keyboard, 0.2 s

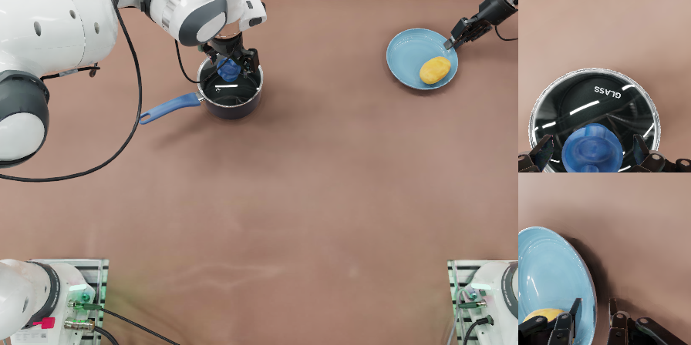R 539 1018 721, -48 86 -18, 81 51 30, 30. L -81 923 587, -1 100 -1, 92 0 -40, 85. Camera 1049, -1 95 32, 100 1 0

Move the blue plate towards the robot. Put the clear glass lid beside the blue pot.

R> x30 L> x40
